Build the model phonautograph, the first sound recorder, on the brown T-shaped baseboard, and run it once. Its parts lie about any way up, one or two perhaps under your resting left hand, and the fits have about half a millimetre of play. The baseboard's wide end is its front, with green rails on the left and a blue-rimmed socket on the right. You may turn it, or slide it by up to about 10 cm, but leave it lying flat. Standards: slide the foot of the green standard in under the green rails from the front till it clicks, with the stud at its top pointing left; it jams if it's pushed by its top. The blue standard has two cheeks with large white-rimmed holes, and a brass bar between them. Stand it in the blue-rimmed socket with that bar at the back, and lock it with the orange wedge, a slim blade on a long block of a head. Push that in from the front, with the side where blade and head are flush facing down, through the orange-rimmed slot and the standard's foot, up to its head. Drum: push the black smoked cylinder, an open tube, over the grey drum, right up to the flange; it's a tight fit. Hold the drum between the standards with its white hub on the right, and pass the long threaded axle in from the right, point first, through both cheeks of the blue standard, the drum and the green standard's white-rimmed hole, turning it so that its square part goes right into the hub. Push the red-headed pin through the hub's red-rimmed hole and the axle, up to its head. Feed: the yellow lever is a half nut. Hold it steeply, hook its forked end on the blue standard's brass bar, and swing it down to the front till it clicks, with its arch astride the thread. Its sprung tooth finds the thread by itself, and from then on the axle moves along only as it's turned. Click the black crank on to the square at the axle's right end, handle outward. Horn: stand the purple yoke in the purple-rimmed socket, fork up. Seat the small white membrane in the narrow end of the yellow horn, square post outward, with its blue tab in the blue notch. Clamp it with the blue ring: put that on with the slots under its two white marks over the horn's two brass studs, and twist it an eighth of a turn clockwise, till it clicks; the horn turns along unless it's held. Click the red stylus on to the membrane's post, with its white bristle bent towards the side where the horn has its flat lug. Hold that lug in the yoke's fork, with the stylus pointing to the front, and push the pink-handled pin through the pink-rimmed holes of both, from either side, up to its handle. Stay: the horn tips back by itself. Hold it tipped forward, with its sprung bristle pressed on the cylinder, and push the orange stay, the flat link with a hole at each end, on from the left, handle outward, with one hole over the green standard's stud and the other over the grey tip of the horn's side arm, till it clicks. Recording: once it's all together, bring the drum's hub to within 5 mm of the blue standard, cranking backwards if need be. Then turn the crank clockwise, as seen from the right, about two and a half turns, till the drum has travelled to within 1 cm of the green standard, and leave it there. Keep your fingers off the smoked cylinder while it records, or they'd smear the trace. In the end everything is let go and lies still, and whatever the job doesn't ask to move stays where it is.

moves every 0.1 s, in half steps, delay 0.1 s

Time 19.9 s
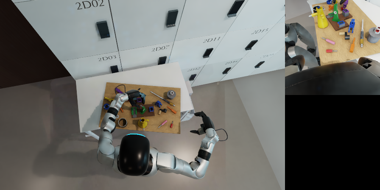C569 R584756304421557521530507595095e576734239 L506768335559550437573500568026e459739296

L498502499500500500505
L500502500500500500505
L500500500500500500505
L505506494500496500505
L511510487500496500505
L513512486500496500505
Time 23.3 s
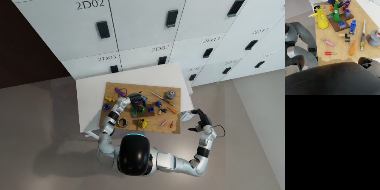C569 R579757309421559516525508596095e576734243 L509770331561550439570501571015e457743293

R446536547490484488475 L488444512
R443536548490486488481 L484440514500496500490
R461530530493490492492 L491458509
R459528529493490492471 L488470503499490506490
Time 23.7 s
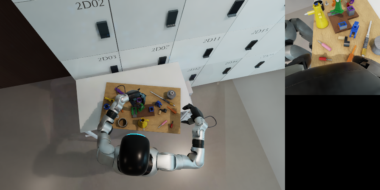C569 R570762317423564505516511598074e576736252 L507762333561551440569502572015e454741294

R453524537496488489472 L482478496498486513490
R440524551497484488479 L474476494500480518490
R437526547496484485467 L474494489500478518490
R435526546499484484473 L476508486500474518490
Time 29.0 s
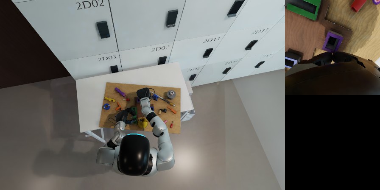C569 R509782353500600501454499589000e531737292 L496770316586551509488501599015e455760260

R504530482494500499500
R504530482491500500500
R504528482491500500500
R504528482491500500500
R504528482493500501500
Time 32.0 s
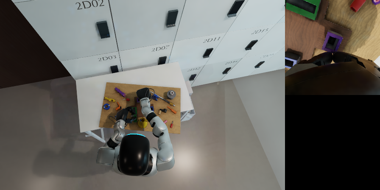C569 R509782353500600503453497588000e531737292 L496772318586550508490501600015e455760260

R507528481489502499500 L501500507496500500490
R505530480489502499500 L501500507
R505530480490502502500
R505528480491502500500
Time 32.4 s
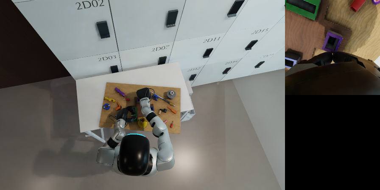C569 R509782353500600503454498589000e531737292 L496772319586550507491502600015e455760261

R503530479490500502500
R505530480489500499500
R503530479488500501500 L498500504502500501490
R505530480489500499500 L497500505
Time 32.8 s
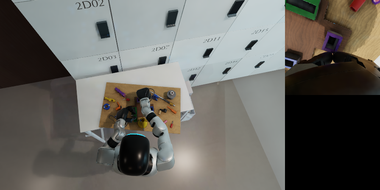C569 R509782353500600503454497589000e531737292 L496772319586550507491502600015e455760262

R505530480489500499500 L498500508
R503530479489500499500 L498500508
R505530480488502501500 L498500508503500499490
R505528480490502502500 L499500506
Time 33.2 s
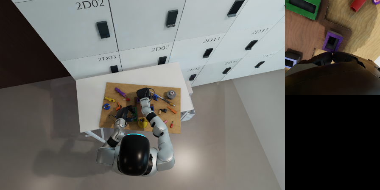C569 R509782353500600503453498588000e531737292 L496772320586550507491502600015e455760262

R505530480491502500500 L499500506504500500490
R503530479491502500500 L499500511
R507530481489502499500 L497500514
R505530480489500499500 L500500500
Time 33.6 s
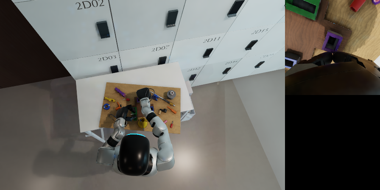C569 R509782353500600503454497589000e531737292 L496772321586550508491500600015e455760262

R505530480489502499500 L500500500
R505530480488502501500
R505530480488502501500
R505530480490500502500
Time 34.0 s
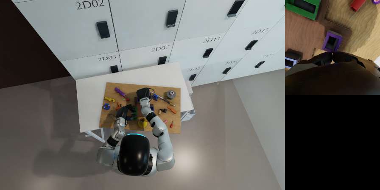C569 R509782353500600503454498589000e531737292 L496772322587549508491500600015e455760263

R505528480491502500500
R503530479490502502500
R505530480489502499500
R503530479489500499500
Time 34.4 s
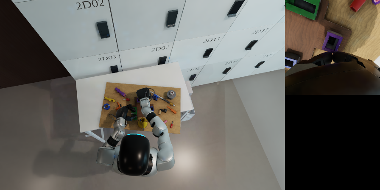C569 R509782353500600503454498589000e531737292 L496772321586550508491500600015e455760263

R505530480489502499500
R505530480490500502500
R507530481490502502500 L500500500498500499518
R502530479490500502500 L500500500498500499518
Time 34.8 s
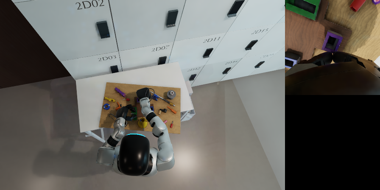C569 R509782353500600503453498588000e531737292 L496772321586550508491500600015e455760263

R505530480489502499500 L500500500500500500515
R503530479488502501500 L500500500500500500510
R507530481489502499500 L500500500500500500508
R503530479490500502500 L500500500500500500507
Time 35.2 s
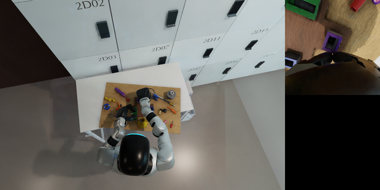C569 R509782353500600503454498589000e531737292 L496772321586550508491501600022e455760263

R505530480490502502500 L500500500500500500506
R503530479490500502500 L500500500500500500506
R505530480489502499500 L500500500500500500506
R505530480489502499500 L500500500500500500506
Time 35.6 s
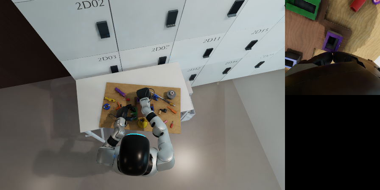C569 R509782353500600503453498588000e531737292 L496772321586550508491501600023e455760263

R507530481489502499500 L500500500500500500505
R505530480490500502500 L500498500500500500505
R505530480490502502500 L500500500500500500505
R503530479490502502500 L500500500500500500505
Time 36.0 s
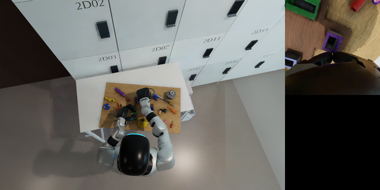C569 R509782353500600503453498588000e531737292 L496772321586550508491501600024e455760263

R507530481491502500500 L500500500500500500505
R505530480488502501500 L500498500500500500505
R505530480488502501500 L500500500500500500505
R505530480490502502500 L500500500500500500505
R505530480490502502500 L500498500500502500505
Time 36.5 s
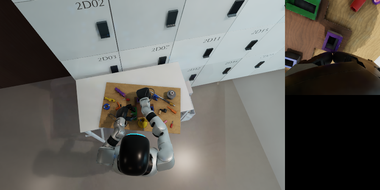C569 R509782353500600502453498588000e531737292 L496772321586550508491501600024e455760263

R503530479490502502500 L500498500500502500505
R504522482491502500500 L500498500500500500505
R505516485493502501500 L500500500501500498505
R504510487494500499500 L500500500501500498505
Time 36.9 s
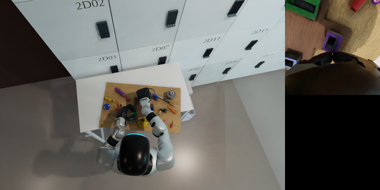C569 R509782353500600503453497588000e531737292 L496772321586550507491501600024e455760263

R504504491 L500500500500500500505
R504498495496502498500 L500500500500500500505
R502492501500502500500 L500502500500500500505
R502486505 L500500500500500500505
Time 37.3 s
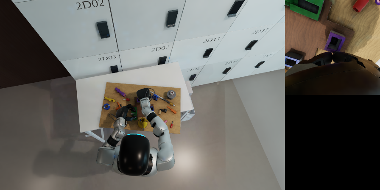C569 R509782352501600500454500589000e532737292 L496772321586550507491500600024e455760263

R503482508504500500500 L500500500500500500505
R502486505 L500502500500500500505
R501492503 L500502500500500500505
L500502500500500500505
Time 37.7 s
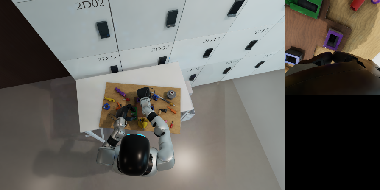C569 R509780353501600502453498588000e533737292 L496772322586550508491500600024e455760263

L500502500500500500505
L500500500500500500505
L498500499500500500505
L500500500500500500505
R518494491499506506500 L483488498500500500505
R532490480498510513500 L463476498500502500505
R549480468499514520500 L455464500502502501505
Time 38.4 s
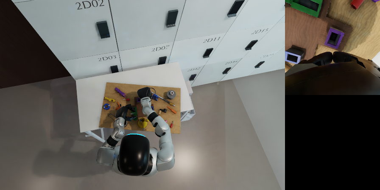C569 R512779352500600502456498590000e536737291 L494771321586550507492500600024e454759263

R547476458498514526500 L458458504504502502505
R546470456498514530500 L470454512507506504505
R550468458498518530500 L475452519510512507505
R540472464498516528500 L484460519507512508505
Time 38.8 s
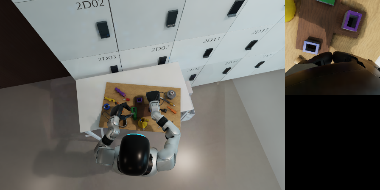C569 R523777345488599501465495594000e551740285 L488765322585552506495497600024e448757265

R543472463498516528500 L490468520508516511505
R551474460497516530500 L498472521511522514505
R553474464498516528500 L498476523511522514505
R551474465498516528500 L499484524510522516505
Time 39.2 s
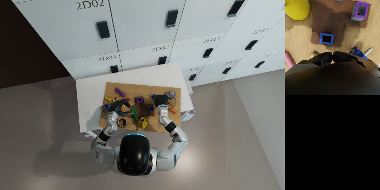C569 R533773338474597501476493597000e561741278 L487759326582557499507492599024e444753271

R554472462498518530500 L499488524512524517505
R551474465498516528500 L499490524512522517505
R554470466499516529500 L502494523512522517500
R555468465499518529500 L504496524512522517500
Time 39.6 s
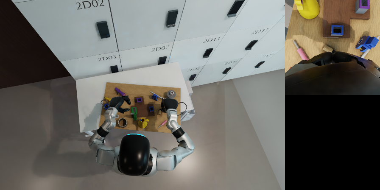C569 R543770331461592502487493599000e568741268 L487757329575565492522486597024e442750276

R557472466500518527500 L500498522512522517500
R557468466500518527500 L499498524514522518500
R560470463500518527500 L498498526515522519500
R557472466499516524500 L498498526514520516500
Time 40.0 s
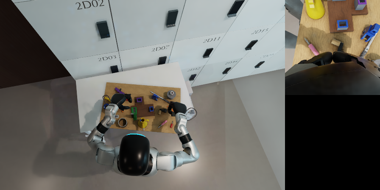C569 R553767324448586504499495600000e573739259 L488758333567573487537483591024e441747279

R557468466501516525500 L496500522514522516500
R562468464500518527500 L495500524514524516500
R562472464499518524500 L496500522515520514500
R563470466501518525500 L494502522515522514500
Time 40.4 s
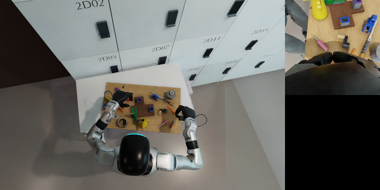C569 R563764317438578508510498599000e575737249 L488759336557581484551480583024e440744283

R566472461500520527500 L491502522517524515500
R562472464499518524500 L491500522515522514500
R562470464500518522500 L490504520515524514496
R565470463499518524500 L486508520519528516500
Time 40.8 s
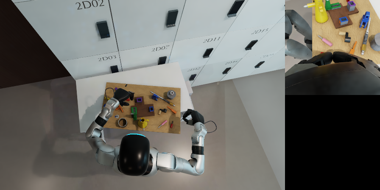C569 R573761311429569514521502598000e576736243 L488761338547586482565479573024e440741285

R561474461499518524500 L478512518522534519500
R554474466500516522500 L475514515520536519500
R533482478500510513500 L471520506515538519500
R520488487501506507500 L467522499514538518500
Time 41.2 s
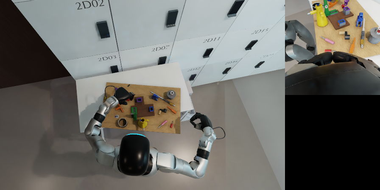C569 R582757306422559520529506596000e576734240 L485764340533593483581481555024e439737288

R508492493 L458526491510540516500
R507494495 L453530482506542516500
R505496494 L446534469497538514500
R505496494 L445536462492534512500
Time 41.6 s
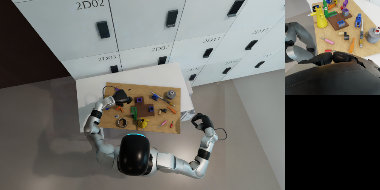C569 R583757305421558521530506595000e576734240 L479771336518596480594489531024e439734290

R504496495 L454524471492524507500
R503498499 L462516477493518505500
L466514479493512505500
L469514482494510504500
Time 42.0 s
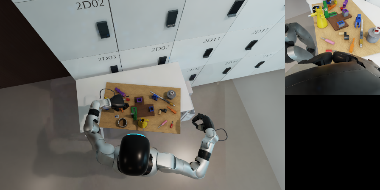C569 R584756305421557522531506595000e576734239 L472777329509595472599496515024e440732292

L472508489495506502500
L479502497
L487502500499500502500
L489502504
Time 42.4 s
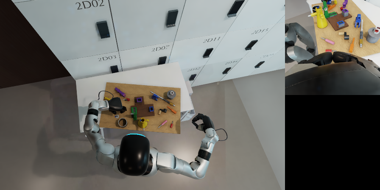C569 R584756305421557522531506595000e576734239 L468781326505594467600499510024e440731292

L487504505502500501500
L491502505
L485506504501498503500
L491504505502498501500
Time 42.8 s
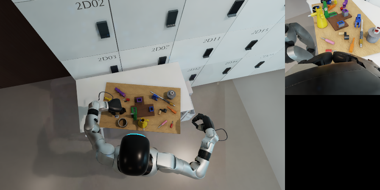C569 R584756305421557522531506595000e576734239 L466783324503594466600500507024e440731292

L490502506
L496496509
L497492512
L498490513
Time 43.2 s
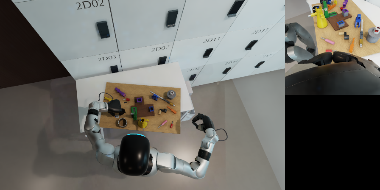C569 R584756305421557522531506595000e576734239 L465784323501594465600501506024e440732292

L498490513
L498490513
L499492511
L500492509
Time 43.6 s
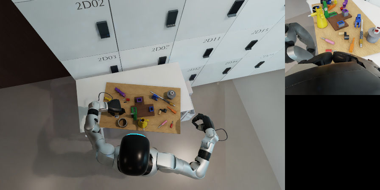C569 R584756305421557522531506595000e576734239 L465784324501594466600501507024e441731293

L499494506
L501496503
hold
hold
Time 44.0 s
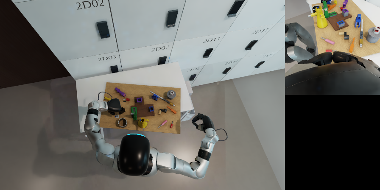C569 R584756305421557522531506595000e576734239 L465783325503594467600500508024e440731293

hold
hold
L499514493
L500522491
L500526491
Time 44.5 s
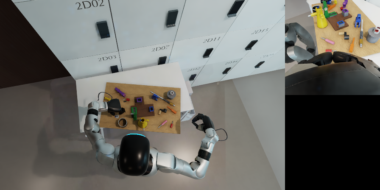C569 R584756305421557522531506595000e576734239 L465784324503594466600500509024e440731292

L499520493
L499518493
L499518493498500499500
L498520490
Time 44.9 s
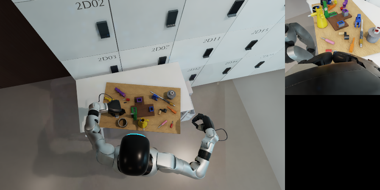C569 R584756305421557522531506595000e576734239 L465787323504594467600499508024e441733292

L496522489
L495522491
L496516494
L498512495
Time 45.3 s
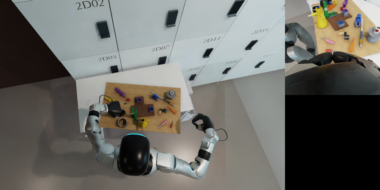C569 R584756305421557522531506595000e576734239 L465789322505594466600498509024e441734292

L497506496
L497506496
L499504497
L499504497
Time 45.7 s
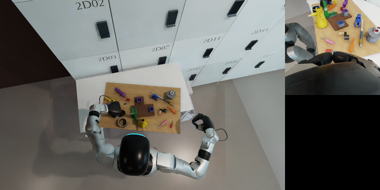C569 R584756305421557522531506595000e576734239 L465790322505594466600498509024e441734292

L499504497
hold
hold
L498500499500500500478
L498500499500500500478
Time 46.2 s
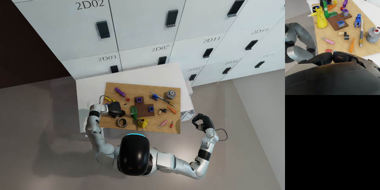C569 R584756305421557522531506595000e576734239 L465790322504594466600499508020e442734292

L500500500500500500486
hold
hold
hold
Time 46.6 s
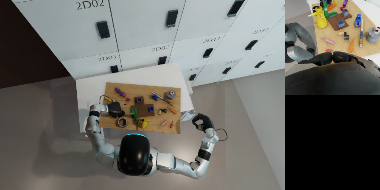C569 R584756305421557522531506595000e576733239 L465790322504594466600499508008e441734292

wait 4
L499480502
L498460504
L508440515504498497496
L522432524505498494496
L532418534509498495496
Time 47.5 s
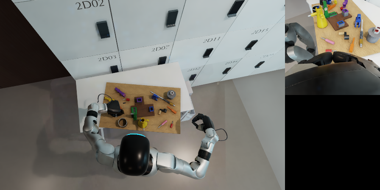C569 R584756305421557522531506595000e576733239 L464785323502594467600502509008e438732291

L541404540512498497496
L557398534512498497496
L568398529510496498496
L580412510505500498496
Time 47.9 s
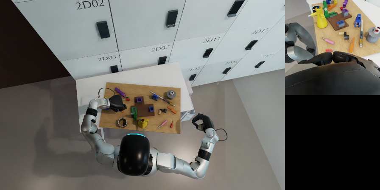C569 R584756305421557522531506595000e576733239 L470771328500596471599504510008e437729291

L580432492499500502496
L576446481496502503496
L578458472495504502496
L577468462493506501496
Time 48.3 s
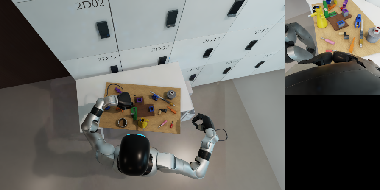C569 R584756305421558522531506595000e576733239 L483761327496595470599507510008e439728293

L574474458493504501496
L571478455495504497496
L569484454496502494496
L564488456497502492496
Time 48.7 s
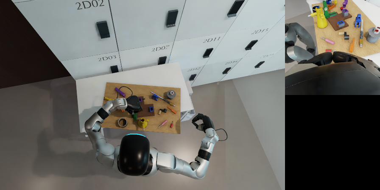C569 R584756305421558522531506595000e576733239 L495758319494594466599509507008e442729294

L541492471
L532496480503498495496
L529498481504496493496
L535498479503496490496
